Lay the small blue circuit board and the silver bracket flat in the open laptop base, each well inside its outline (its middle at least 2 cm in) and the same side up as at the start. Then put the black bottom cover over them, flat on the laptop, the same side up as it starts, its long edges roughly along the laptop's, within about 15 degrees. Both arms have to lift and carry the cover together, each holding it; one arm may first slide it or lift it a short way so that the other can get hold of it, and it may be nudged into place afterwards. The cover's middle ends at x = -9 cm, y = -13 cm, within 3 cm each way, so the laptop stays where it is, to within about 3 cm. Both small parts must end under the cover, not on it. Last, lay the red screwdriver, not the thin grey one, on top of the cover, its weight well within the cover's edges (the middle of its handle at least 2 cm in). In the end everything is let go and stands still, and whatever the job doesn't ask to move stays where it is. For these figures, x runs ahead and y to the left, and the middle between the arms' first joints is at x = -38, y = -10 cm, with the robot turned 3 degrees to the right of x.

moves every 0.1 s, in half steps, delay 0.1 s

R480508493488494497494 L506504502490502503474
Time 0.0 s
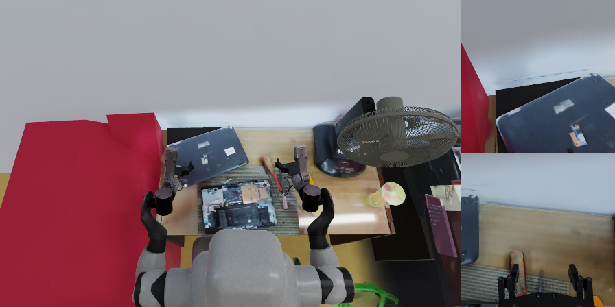C567 R564773357486559579599502515071e590762235 L452775355510561579599500487071e429763234

R461514486473490492493 L512508503482504503474
R445510487469486492495 L519506509480504501482
R447514485467484484500e599444610 L511508509478504507500
R438522478463484482500e582438621 L509510509479504509500e417452579
R432526474463482480500e548444623 L509510511478502507500e443458578
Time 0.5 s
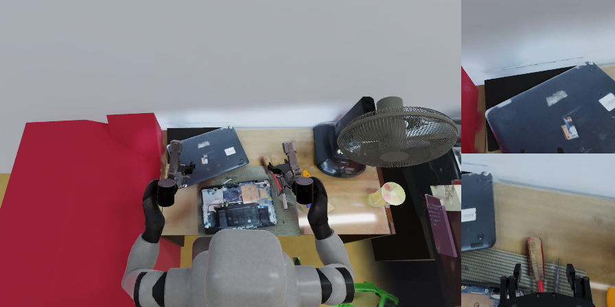C567 R553777354483574565597503523065e599757247 L457777355512573567599498485045e421760244

R451518481471486484500e530454596 L503504512488500507500
R449516483477488485500e505468582 L507504512490498505500
R445514487483490489500 L514510507486498501500e503490542
R433516484482490493500 L519508509486498499500e501488544
R435516484486492493500e520420595 L513508511488494501500
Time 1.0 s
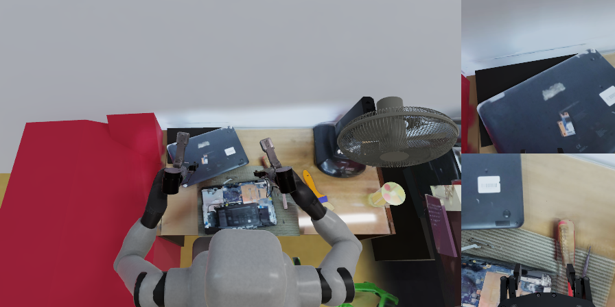C567 R535784347484590541594502533065e603746270 L460780357509583555599498486045e416754257

R445514491491492491500 L517508511490492501500
R437516486490492493500 L523510509490492499500e498484540
R457510491494496496500e487458553 L514506507494494498500e478472531
R459508493498496496500 L505506510496492502500
R447516485494494494500 L512508507496488500500
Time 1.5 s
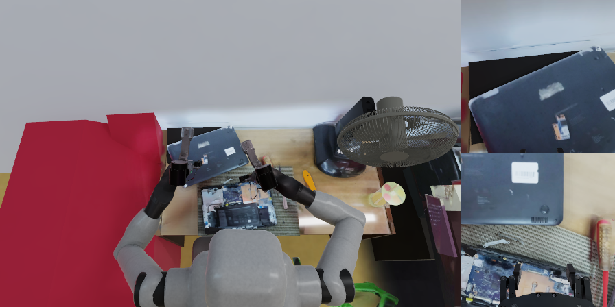C567 R524787344487593534593500536065e603735286 L463782359507587550600497492045e416751265

R433520478490492497500e455474549 L516510507494488498500e468454540
R455510491496496496500 L504506508496492500500e470458532
R466508494498498498500 L499502508500494502500
R465510490496498498500e476478528 L504504504500494500500
R467510488494496498500e476468532 L506506504498492500500e491480519
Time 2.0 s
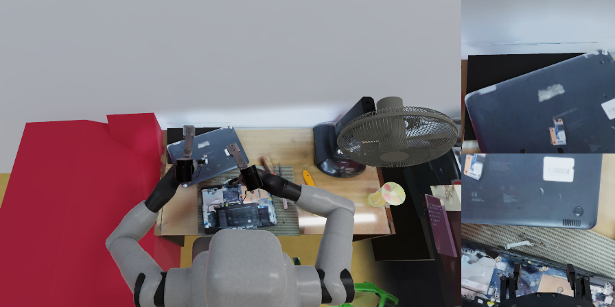C567 R511792339488596527592501540065e594731295 L466784360503588547600495501045e411744272

R476504496 L508504503498494500500e485472523
R480504497 L500500506
R482506495498498498500e485472521 L500502504500496500500
R486504495e488462527 L502502502e487478513
R488500501 L504502502e483470517
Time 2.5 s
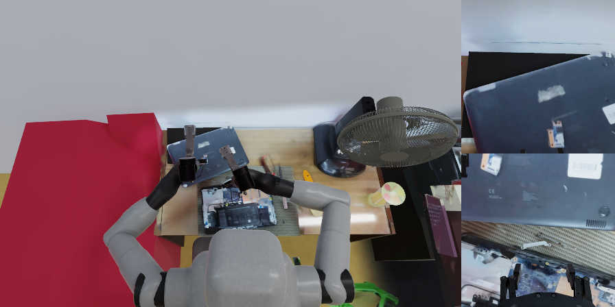C567 R506793338488596524591501541065e590726299 L468785360502589546600495505045e410741275

R486502499498498498500 L496500504500496502500
R486504495e485474517 L498502504
R492502499e491468519 Le491478513
R498498504 Le489478511
L494496502
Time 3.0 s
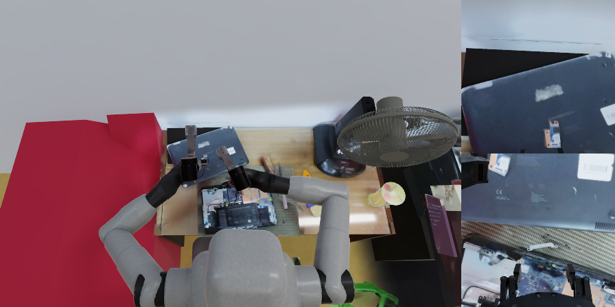C567 R504793337489597523591500542065e587720303 L469786360502589546600494507045e408736277

hold
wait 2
R495510516492500497500
R490518535481500491500
R489526541483500491500
R488532537488500493500
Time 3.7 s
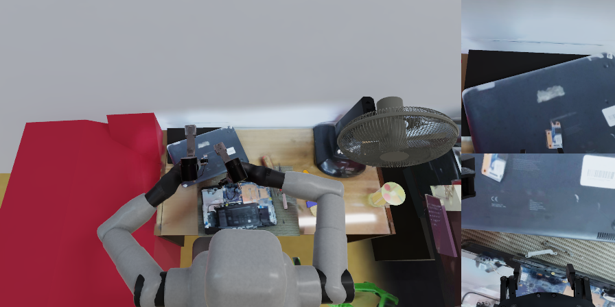C567 R502797342493599514591500542065e581719305 L468786360501589546600495507045e408735278

R495534518492500497500e468498506
R499530508e484500503
R504518494
R503510478
R502508474
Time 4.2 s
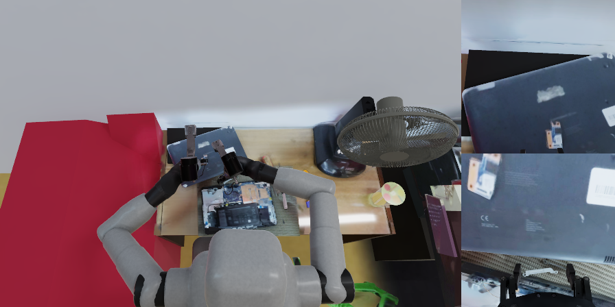C567 R501802344495599511591500542065e576719306 L468786360501589546600495507045e408735278

R505508480
R503510486
R501512492
R502514494
R501514492
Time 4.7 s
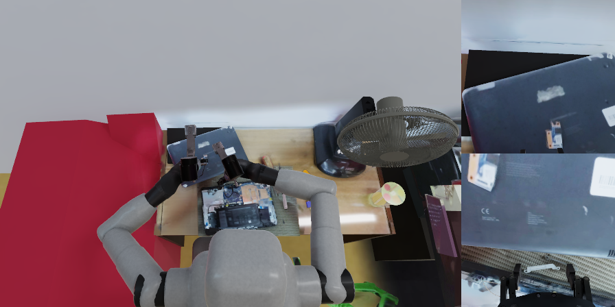C567 R502803342495599512591500542065e577720306 L468786360501589546600495507045e408735278

R501512492500500498494
R501508492498500498494
R500506494498498500488
R502504494498498500488
R504504496500500498488
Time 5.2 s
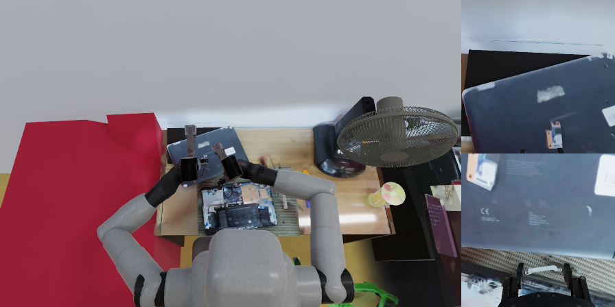C567 R501804342494599511591500542052e577720306 L468786360501589546600495507045e408735278

R504504496500500498488
R502504496500500500494
R502504496498498500494
R500494508498498500494
R499484520500500500504
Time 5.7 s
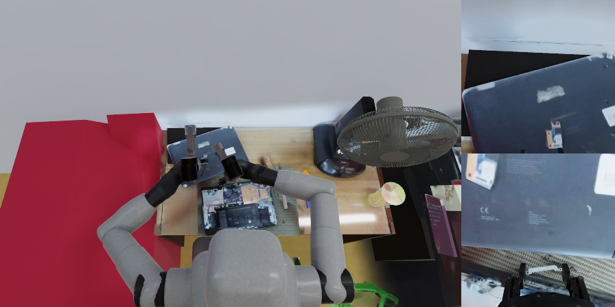C567 R502804342495599511591500542051e577720306 L468786360501589546600495507045e408735278

R501456518506502502500
R502434504510500505500
R500454500508498503500
R500484502
hold
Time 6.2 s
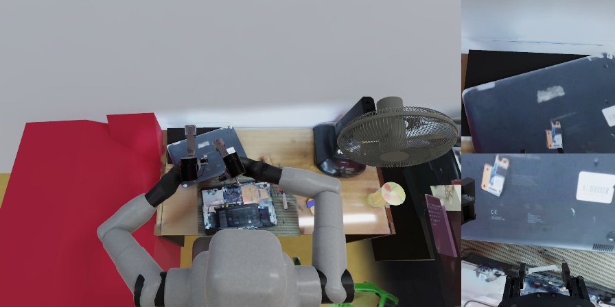C567 R502795344493599515591500542051e581716306 L468786360501589546600495507045e408735278

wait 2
R523498485 L508510507
R544498471502496500500 L517520515
R560502464502494500500 L523526515
R564504458 L521524515e511488521
R560504458500496502500e567482478 L519522513e507482524
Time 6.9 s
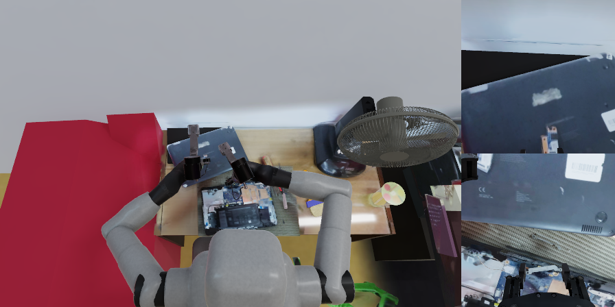C567 R510794339492598517589499545051e589716304 L471789363501589546600495507045e411736280

R560504460500494502500e565478476 L511518513
R566502464502494500500 L511520511
R546502473 L508514507
R531510478 L506512506
R527518480500496500500 L506514506e501486512
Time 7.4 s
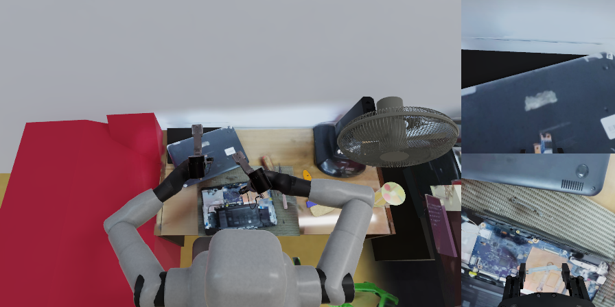C567 R523795330491598517588500548051e603713298 L474793365501589546600495507045e412735283

R521524485 L504516506e499484512
R509524489e504496498 L498512506
R502514494e498492504 L496508504
R502504502 L500508502
R500500502500500500514 L500506502500500500494
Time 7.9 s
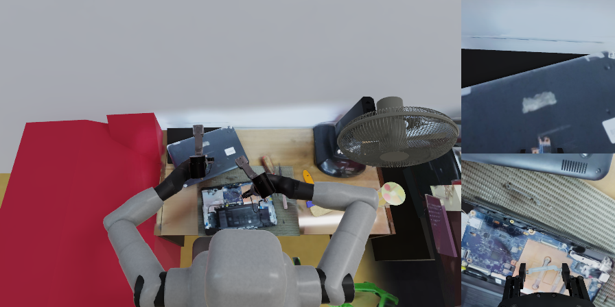C567 R526799328491598517587500549051e606713296 L474796366501589546600495507045e412733285

R500500500500500500513 L500506500500500500494e498492504
R500500500500500500509 L502506498498500500488e498492504
L500506496498500500488
L500506498498500500488
L502504498500502500488
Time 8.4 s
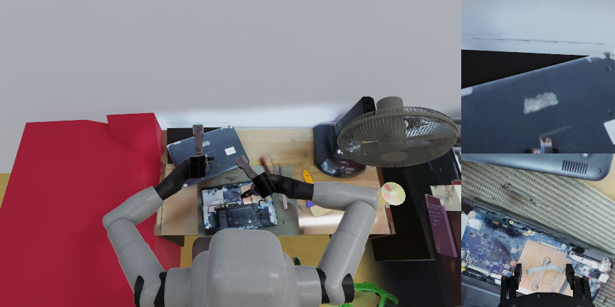C567 R526799328491598517587500549063e606712297 L474796367501588547600495508028e412732285

L502504498500502500488
L502504496498500500488
L500504496498500500494
L502504498500500500494
R500496500 L502496498500502500494
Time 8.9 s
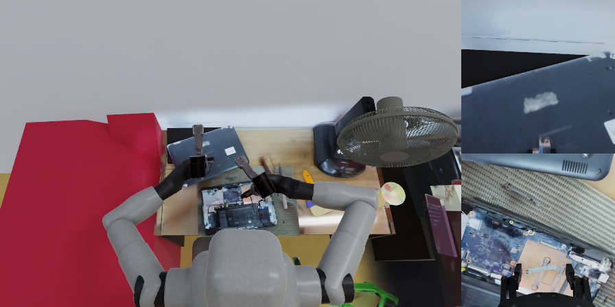C567 R526799328491598517587500549063e606712297 L474796367501588547600495508025e412732285

R500494500 L502490496498502500504
R500484502 L502480494
R500478502 L504472498
R500468508 L508468494
R501462512 L509464487e489472511
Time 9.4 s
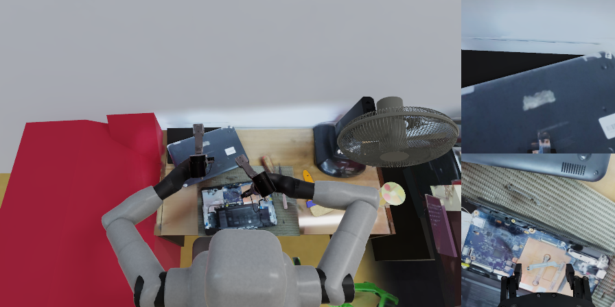C567 R526795328491598516587500549063e606711297 L475792365501589545600495507025e411730286

R501474512 L508476494e491474509
R500490506 L500490502
hold
hold
hold
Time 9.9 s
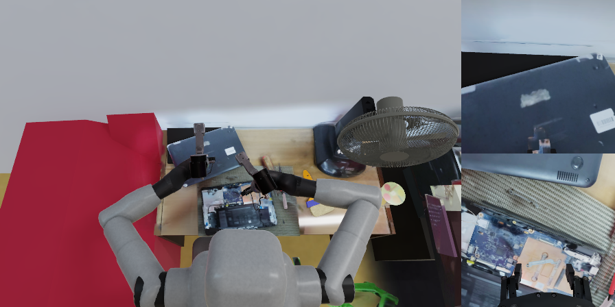C567 R526792329491598516587500549063e607709297 L476789364501589546600495507025e410728287

L508504471500508500500
L517506445500516502500
L522512429498520502500
L521512427496522502500
L521512425496522504500e479484487
L515508451498514502500e486480499
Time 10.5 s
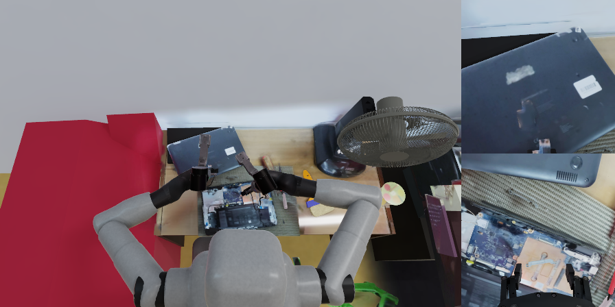C567 R526792329491598517587500549063e607709297 L481791348507589544600497491025e406727283

L515504455500514502500
L516504443500518502500
L523510426498522502500
L515510451496514502500
L515510451496514502500
